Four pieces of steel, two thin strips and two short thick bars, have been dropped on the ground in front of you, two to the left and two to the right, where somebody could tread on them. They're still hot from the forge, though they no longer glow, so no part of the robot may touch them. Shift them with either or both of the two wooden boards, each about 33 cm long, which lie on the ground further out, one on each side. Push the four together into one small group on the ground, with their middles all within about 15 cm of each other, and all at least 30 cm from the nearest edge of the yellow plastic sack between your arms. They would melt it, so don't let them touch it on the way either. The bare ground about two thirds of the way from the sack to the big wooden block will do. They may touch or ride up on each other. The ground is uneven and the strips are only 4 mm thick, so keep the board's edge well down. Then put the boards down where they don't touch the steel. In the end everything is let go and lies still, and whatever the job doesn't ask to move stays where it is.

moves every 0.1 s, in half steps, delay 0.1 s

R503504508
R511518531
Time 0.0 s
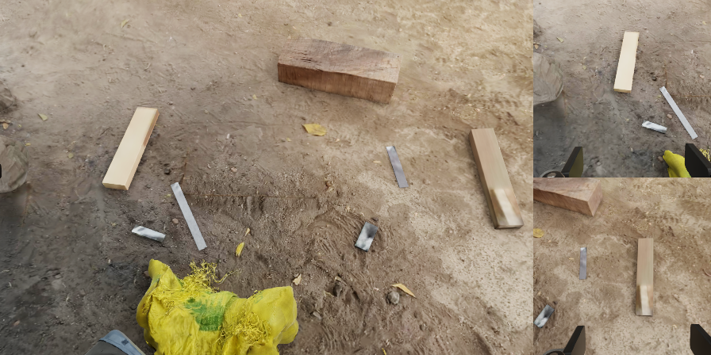C560 R651623332500586550600499503088 L385621324495587550600504502087

R523540567
R537570607500502498500
R549604646
R559642677498504496500
R565682702498504496500
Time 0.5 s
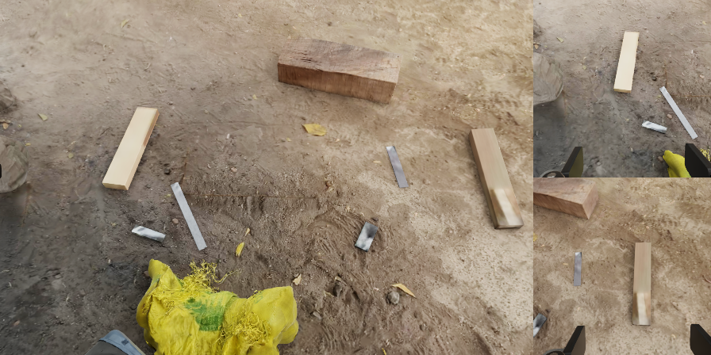C560 R656632346500586551600498503088 L385621324495587550600504502087

R551652658
R551682664498504496500
R549714664
R538676629
R538712631498504498500
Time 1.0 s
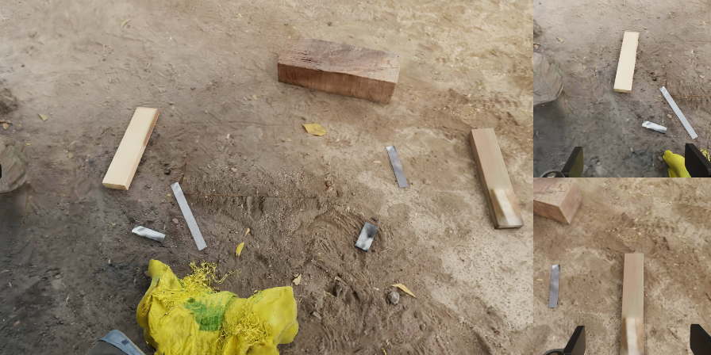C560 R663656370503587550600496501088 L385621324495587550600504502087

R535744624498506496500
R526700595
R524730591500504496500
R520750579500504496500
R514702558
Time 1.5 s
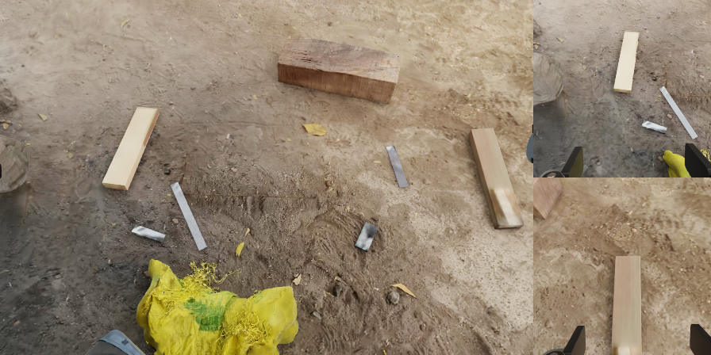C560 R668688388506587549600494499088 L385621324495587550600504502087

R509720545500504498500
R507722531
R502728520498504498500
R499718510
R498688500
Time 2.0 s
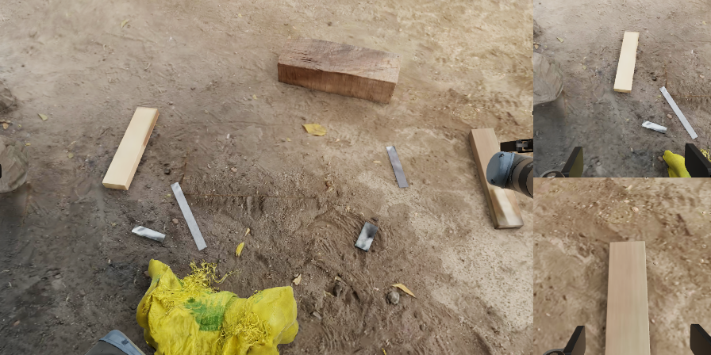C560 R670725395508587549600493497088 L385621324495587550600504502087

R496642496498502498500
R497592494
R498554496
R498528498
R498514498
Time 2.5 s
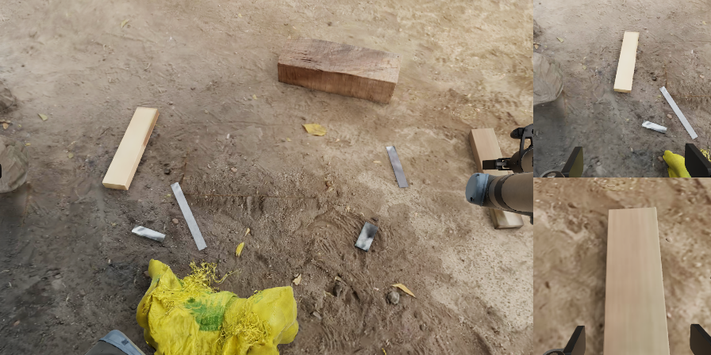C560 R670741395509587549600492496088 L385621324495587550600504502087

R498508500
R500504500
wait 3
L497500506
L486502519
L471506541
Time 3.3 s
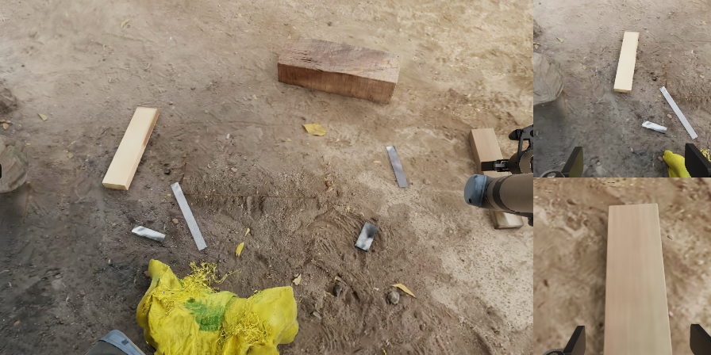C560 R670743394509587548600492496088 L384621324495587550600504502087

L454512569498502500500
L437520602498504500500
L421534634498506500500
L412552665496508500500
L406576695496508500500
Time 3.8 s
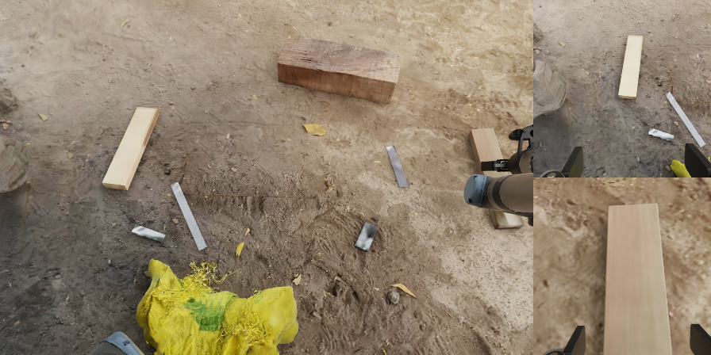C560 R670743394509587548600492496088 L377624336496587549600504500087

L408604721496508500500
L430590678498506500500
L439616693498506500500
L450644706498508500500
L464620665498506500500
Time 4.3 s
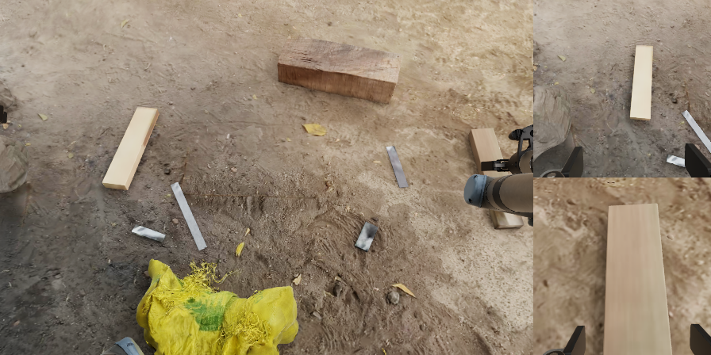C560 R670743394509587548600492496088 L364639367499588548600504496087

L474654686498506500500
L486690700496508500500
L493658660498506502500
L507696674498506502500
L523726676498506502500
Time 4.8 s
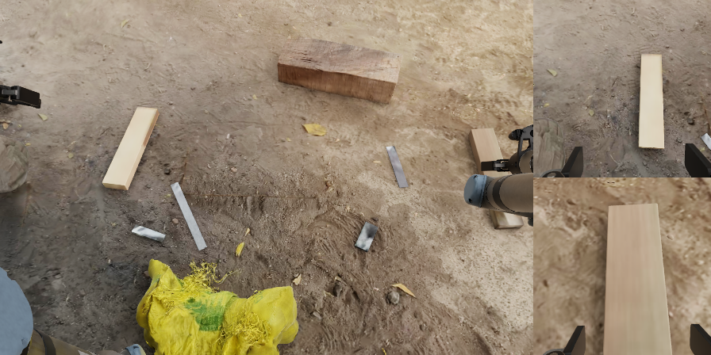C560 R670743394509587548600492496088 L360663395500589546600504493087

L523686639
L539718643498506500500
L556742637498506500500
L547696606498506500500
L561720601498506500500
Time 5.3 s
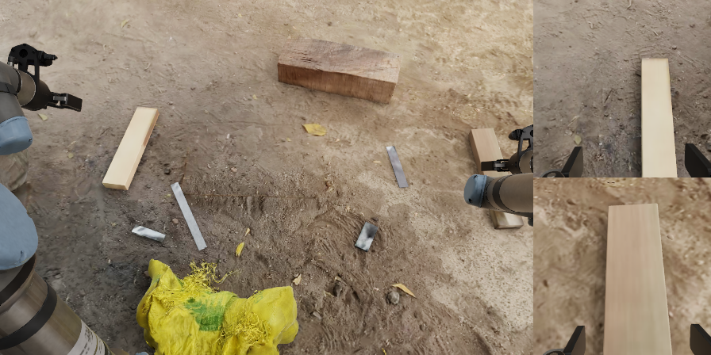C560 R670743394509587548600492496088 L365696417501589545599504490087

L571730590498506502500
L559682569
L566692561
L569688550498504500500
L570684542
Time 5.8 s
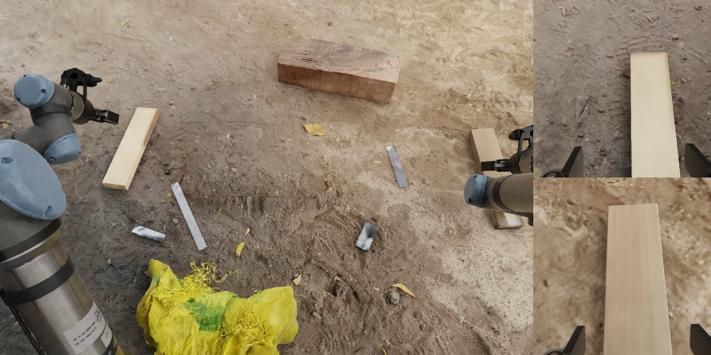C560 R670743394509587548600492496088 L374725428502590544599504487087

L563666533500504500500
L550628522
L533586514
L521550506
L512526503
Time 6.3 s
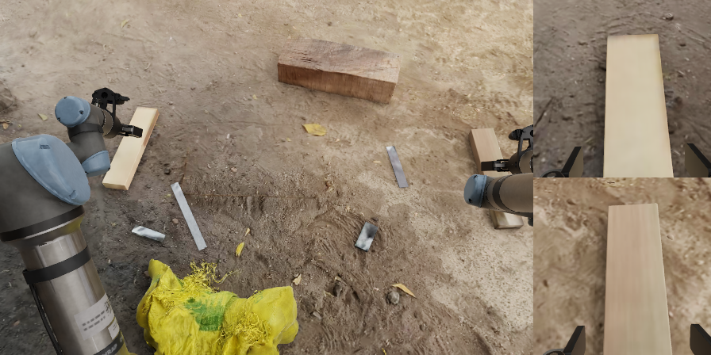C560 R670743394509587548600492496088 L381745432503590544599504485087

L506512503
L504506502
L502504502
hold
hold
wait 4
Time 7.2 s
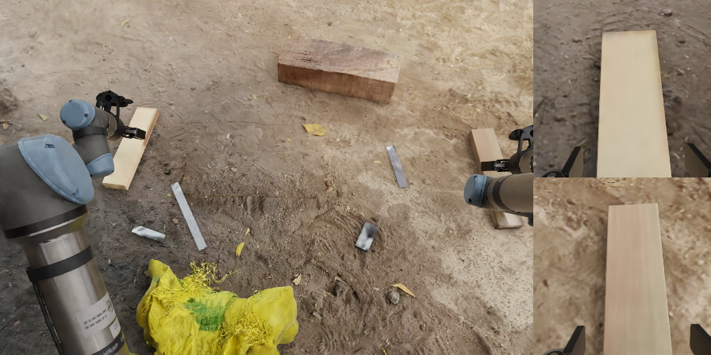C560 R670743394509587548600492496088 L383747433503590544599504485087

R500508498 L500508498
R502516498 L500514496
R502524498 L500522496
R502528498 L501526494
R504528498 L501526494
R504526498 L501526494
R504524500 L499524494
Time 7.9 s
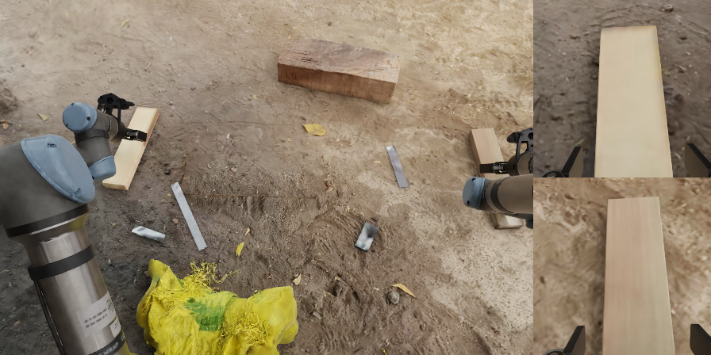C560 R670746394509587548600492496088 L383750432503589545599504485087

R504522500 L499522494
R502520500 L499520494
R502518500 L499518494
R502516500 L498516496
R502516500 L498516496
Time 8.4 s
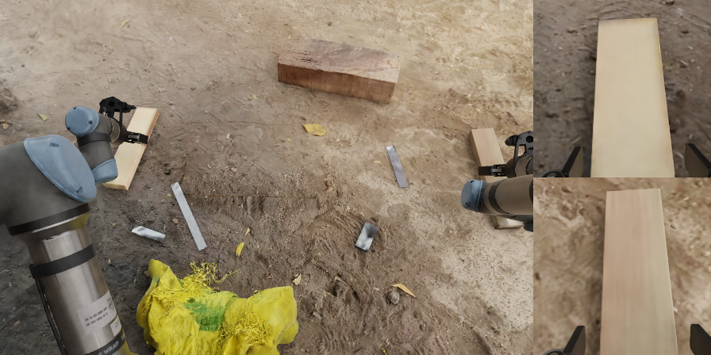C560 R670749394509587548600492496088 L383753432503590545599504485087

R502514500 L498514496
R502512500 L498512496
R502512500 L498512496
R502510500 L498510496
R502510502 L498510496
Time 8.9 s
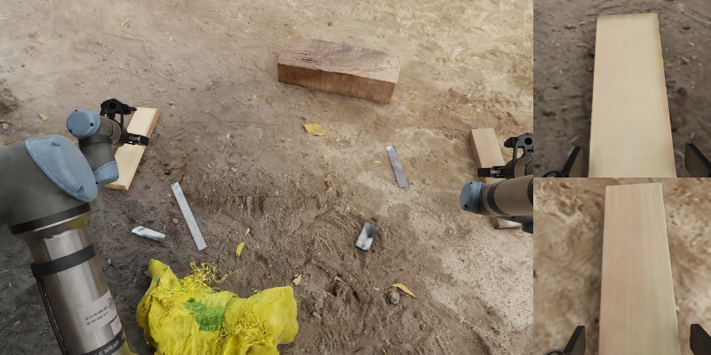C560 R671751394509587548600492496088 L383755432503590545599504485087

R502510502502500500500 L498510496
R502510502 L498510496498502500500
R502510500 L498510496
R502508500 L496510496
R502508500 L496510498
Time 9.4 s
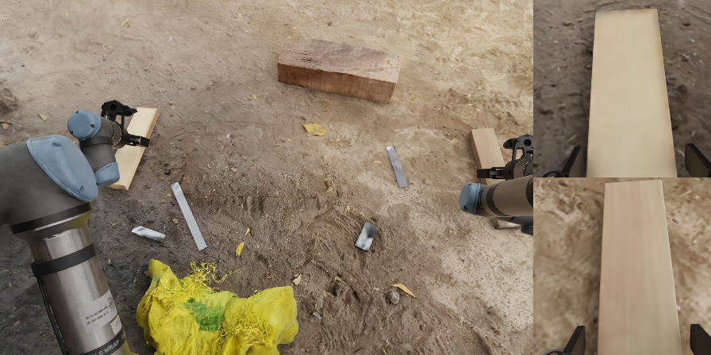C560 R671752394509587549600492496088 L383756431503590544599504485087

R502510500 L496508500
R502508500 L498506500
R502506502 L498504500
R502504502
R500502502500498500460 L498500498500500500460
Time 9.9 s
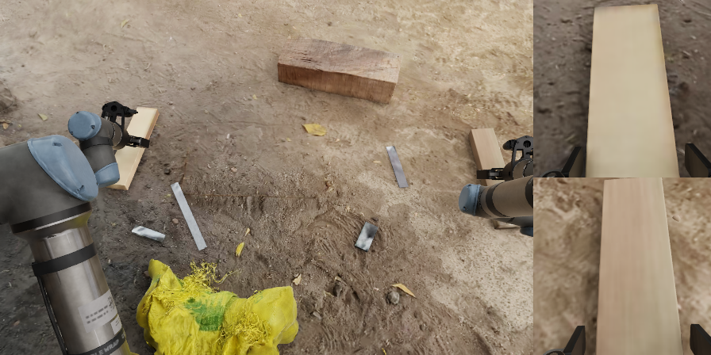C560 R671753394509587549600492496088 L383757431503590544599504484087

R500500502500498500460 L498498498500500500460
R500500502500498500460 L498498500500500500460
hold
R500500500500500500460 L500500498500500500460
R500500500500500500460 L500498498500500500460
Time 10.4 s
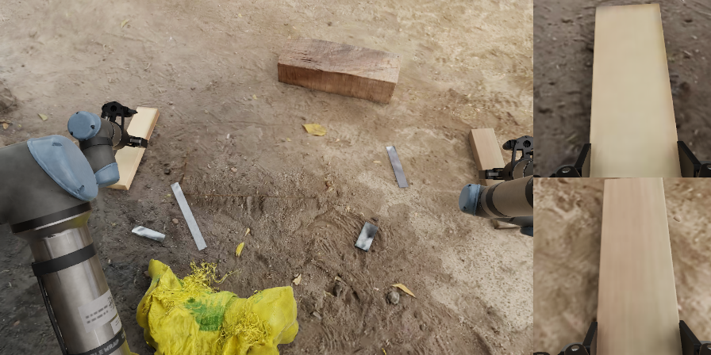C560 R671753394509587549600492496068 L383757431503590544599504485074

R500500500500500500460 L500498498500500500460
R495466506496484500460 L505460472496506502490
R489430509492468497490 L510422445492514503490
R487430513492462497490 L511420435491518505490
R488438515494462497490 L509426437491518505490
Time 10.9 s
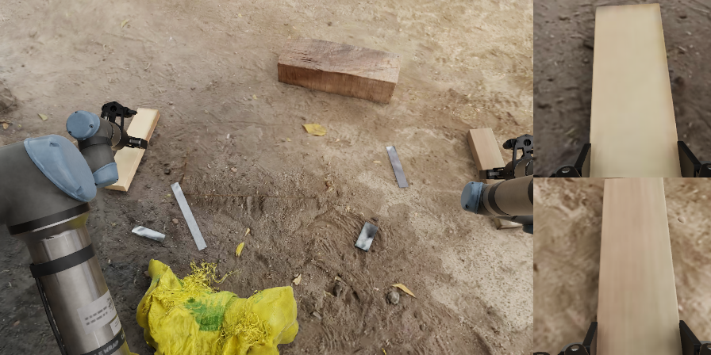C560 R670749394505588547600492504068 L383753427504591542598505481074

R489460513494466497490 L508448441493516505490
R491476513494470497490 L508464447493514505490
R491484511494472497490 L507472452494512503490
R491488511496474498490 L507478454494512503490
R491490511496474498490 L505480454494512503490
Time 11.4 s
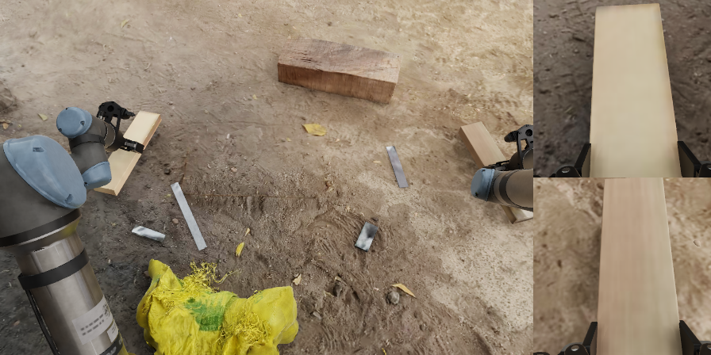C560 R668745395499590544597491521068 L385747419505593538596506473074

R491490511496474498490 L505480454494512503490
R491492511494472497490 L505480454494512503490
R493492511496474498490 L505480456496512504490
R493492511494474497490 L507482456496512504490
R493492511496474498490 L507482456495512506490
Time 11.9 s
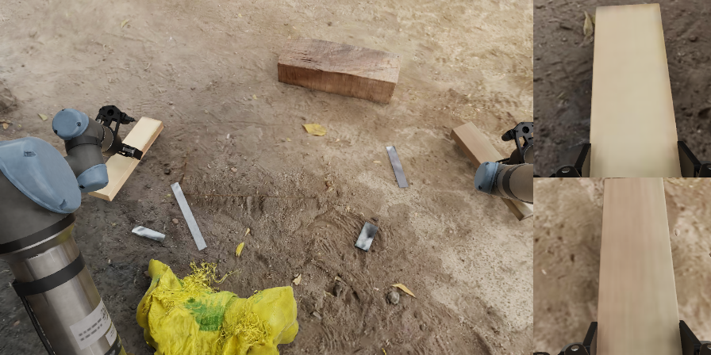C560 R667745396494591541594491533068 L386745413506594534594506468074

R493492511494474497490 L507482454493512505490
R491492511494472497490 L507482452493512505490
R493492511496474498490 L507482456494512503490
R493492511496474498490 L507482456494512503490
R493492511496474500490 L507482456496512504490
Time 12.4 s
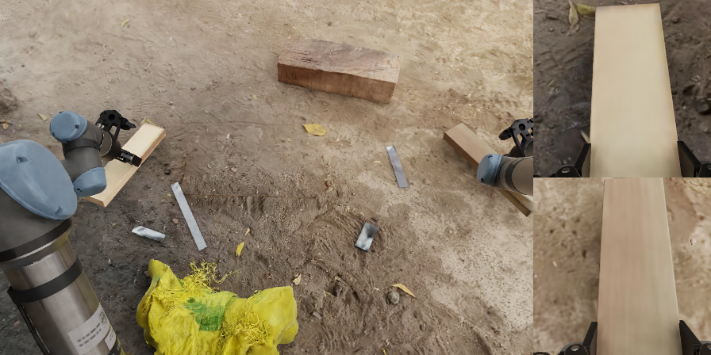C560 R665744397490592537588491547068 L387743405506595530592507461074

R491492511494474499490 L505482454496512504490
R491494511494472499490 L505482452494514503490
R491494509494474497490 L505484456496512504490
R491496509494474497490 L505484456494512503490
R491498509494474497490 L507484456494512503490
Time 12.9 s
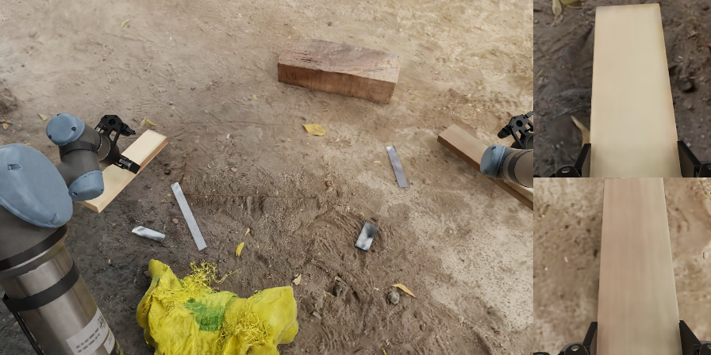C560 R664743398486593533581492558068 L388741399506596527589507455074

R491498509494474497490 L507484454493512505490
R489498509494472497490 L507484452493512505490
R491498509496474500490 L505486456496512504490
R491498509496474500490 L507486454496512504490
R491498509494474499490 L507486454496512504490
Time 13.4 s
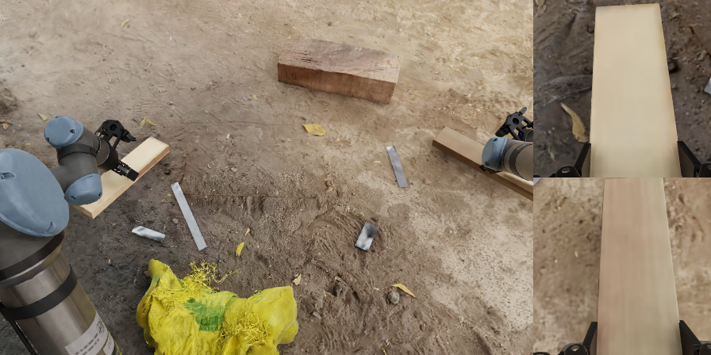C560 R663743399482595527571493570068 L389740392506597523586507449074

R491498509494472497490 L505486452494512503490
R489498509494472497490 L507486452493514505490
R489498509494474497490 L505486456494512503490
R489498509494474497490 L507486456494512503490
R491498509494474499490 L507486456494512503490
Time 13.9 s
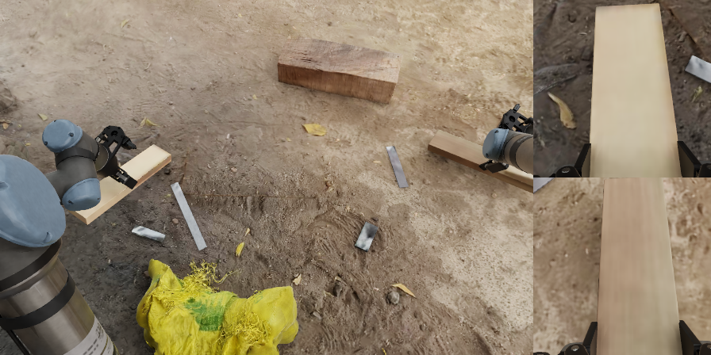C560 R662743400480596522562495578068 L390738386506598520582507444074

R491498509494474499490 L507486454494512503490
R491500509494472497490 L507488452493512505490
R491500509494474497490 L505488456496512504490
R491500509494474497490 L507488454495512506490
R491500509494474497490 L507488454496512504490
